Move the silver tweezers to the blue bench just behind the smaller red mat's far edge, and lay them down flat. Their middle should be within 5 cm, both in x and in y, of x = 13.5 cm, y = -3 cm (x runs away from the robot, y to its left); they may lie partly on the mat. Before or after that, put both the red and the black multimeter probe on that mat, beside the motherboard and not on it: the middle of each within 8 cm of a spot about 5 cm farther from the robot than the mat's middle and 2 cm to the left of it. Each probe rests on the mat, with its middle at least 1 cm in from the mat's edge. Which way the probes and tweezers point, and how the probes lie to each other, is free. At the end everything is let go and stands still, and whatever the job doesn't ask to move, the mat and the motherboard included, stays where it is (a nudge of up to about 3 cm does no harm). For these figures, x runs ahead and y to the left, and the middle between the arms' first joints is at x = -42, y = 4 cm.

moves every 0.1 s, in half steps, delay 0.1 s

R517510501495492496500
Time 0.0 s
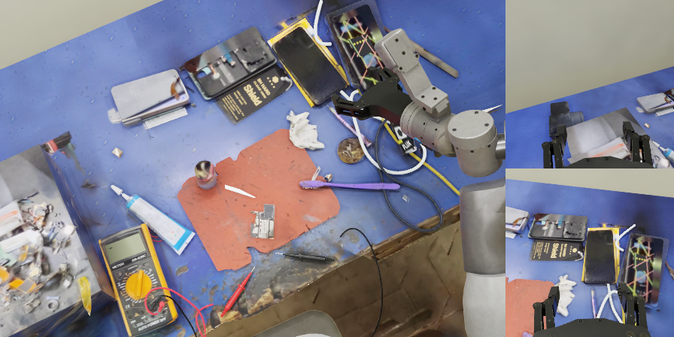C571 R543738368450559563578499563073e593728256 L393708301486527595599498515072e439726178

R534518502489484491500
R553524508485478485494
R556526507484474482494
R556528507485474478489
R551528507485474478491
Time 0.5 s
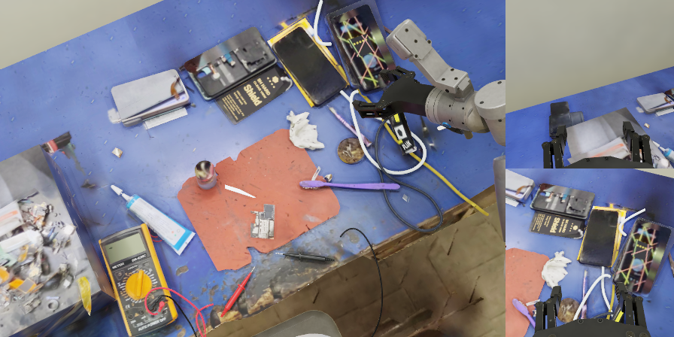C571 R552743368446570546565500576066e606720264 L393708301486527595599498515072e439726178

R550526506485472478488
R550524506487472479492e562416557
R548522505488474477488e555412554
R554526506490474474492
R546522505491472476488
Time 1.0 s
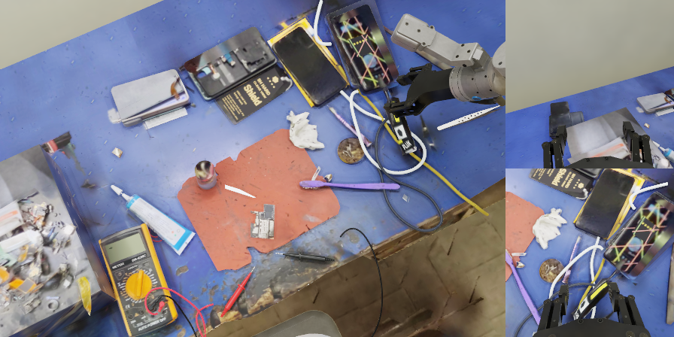C571 R565750369453586521540500592047e620701279 L393708301486527595599498515072e439726178

R547522507491474474492e511436550
R544520508493474475488e505440548
R549518508494472473492
R545518506496472474495
R542516509497474477500
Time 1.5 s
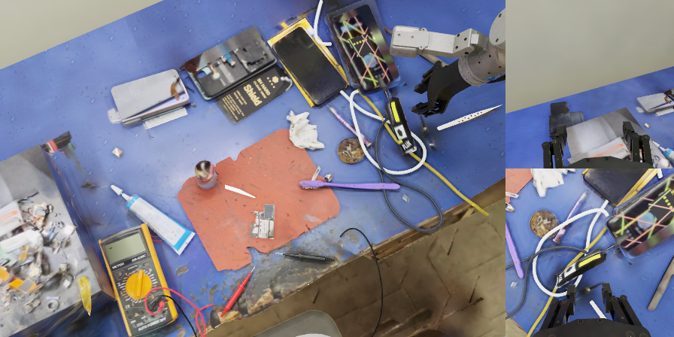C571 R576757369470595505515499599032e621689290 L393708301486527595599498515072e439726178

R543518507498474475500
R547516507500474474500
R545518506500472476500
R548520505500472476500
R549520508502474475500
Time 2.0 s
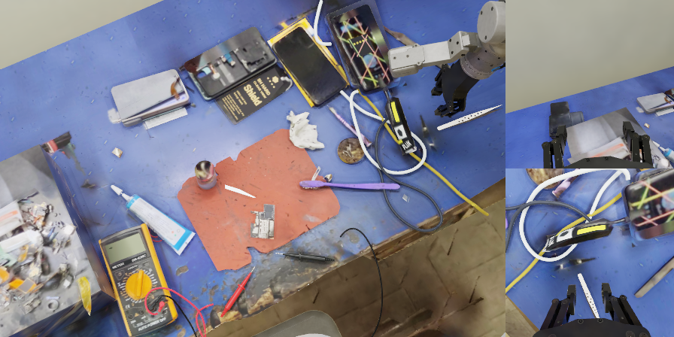C571 R586762370489599499492500600032e619682296 L393708301486527595599498515072e439726178

R548522505504474476500
R523514501502484486500
R519512502502488490500e503484503
R524514504503484488500e505480504
R534512502504486486500
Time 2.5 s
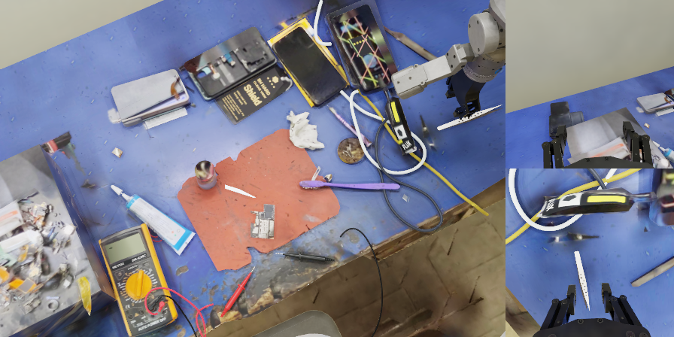C571 R596767371507600502473500596032e618680298 L393708301486527595599498515072e439726178

R525510502504488491500
R513506499501494494500
R512506498500496496500
R510506502502494496500
R514506502502494494500e503486503
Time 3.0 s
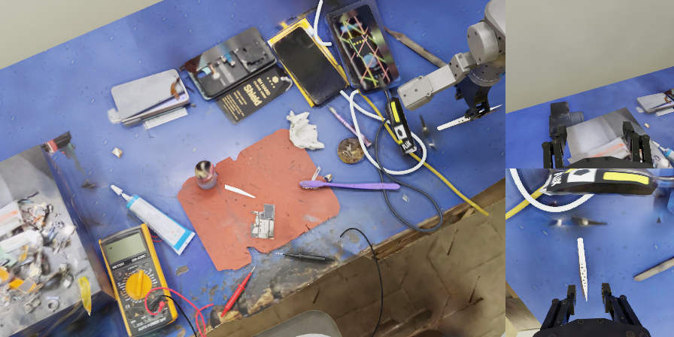C571 R600768372512599505466500594032e619679298 L393708301486527595599498515072e439726178

R515506500502496494500e503484503
R514502502502496494500
R513504501502494496500
R511504500
R507502499
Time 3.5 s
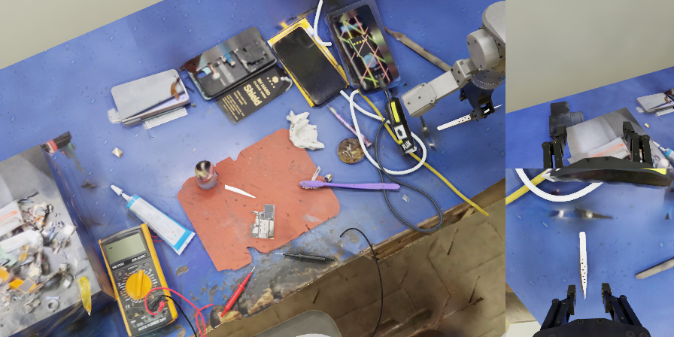C571 R603769372515599507462499592032e619677298 L393708301486527595599498515072e439726178

R504500500
hold
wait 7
R504522500500502500493
R510542498500502500493
R507548494498502499495
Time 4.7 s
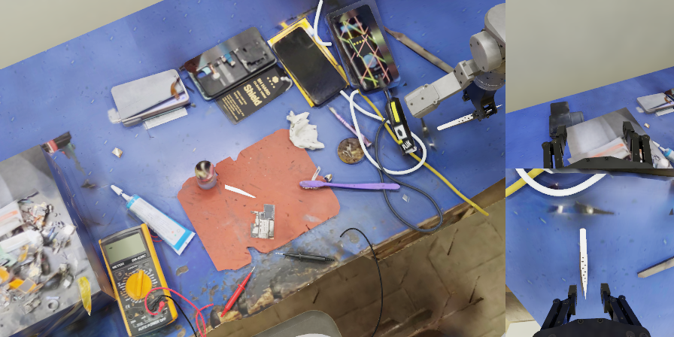C571 R605773373515599507463499593026e619678298 L393708301486527595599498515072e439726178

R505544493
R501532498
R499524497
R496516498
R496514498
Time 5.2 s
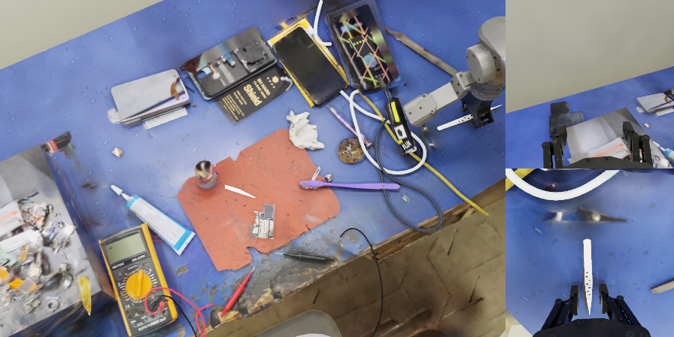C571 R606780372516599507464500593025e617681299 L393708301486527595599498515072e439726178

R496512500500500500493
R494510498500500500493
R496508498500500500492e497492507
R496506498500500500495e497492507
R498504499500500500495
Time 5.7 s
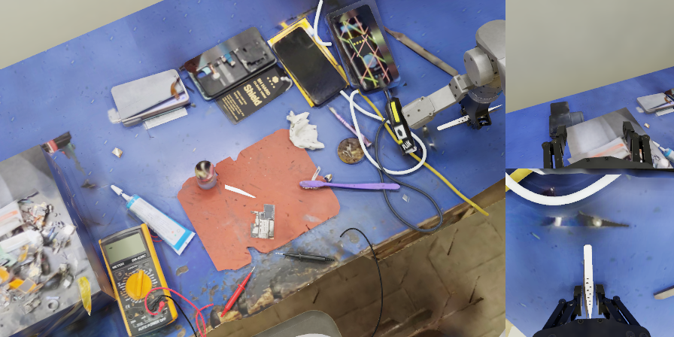C571 R606782372516598507464500593016e616681300 L393708301486527595599498515072e439726178

R496504498
R496504498500500500487
R496502498500500500488
R496502498499500502493
R496502498499500502493
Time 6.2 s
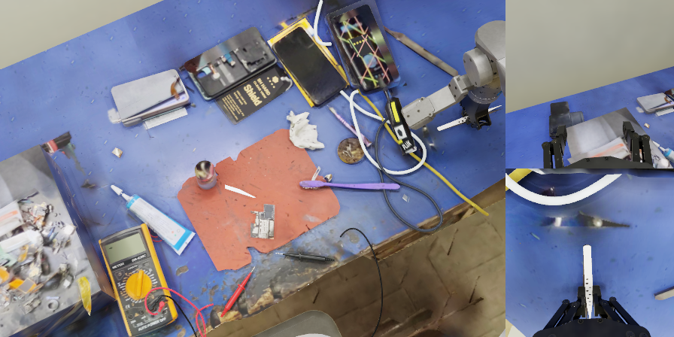C571 R606782372516598507464500593009e617680300 L393708301486527595599498515072e439726178

R496488498500500500493
R496474498
R497446503
R498424506
R497448507
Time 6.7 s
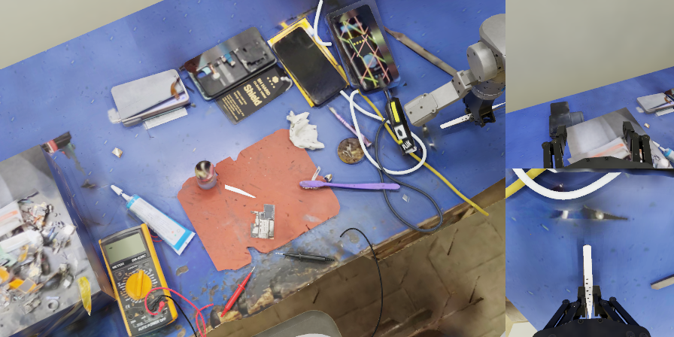C571 R606773371516598506464501593009e619678299 L393708301486527595599498515072e439726178

R496482505
R496500500
hold
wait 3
R479486517
R461474535
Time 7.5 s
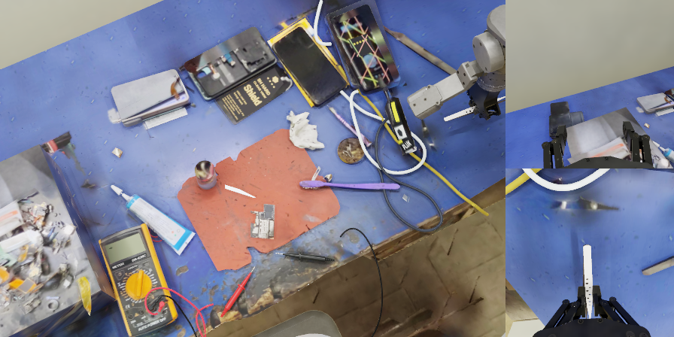C571 R605770372516598506464500593009e619676299 L393708301486527595599498515072e439726178

R438474537501494503493
R428478525501488503493
R426482520502488501493
R453488512502492501493
R452492505502492501493e487488514
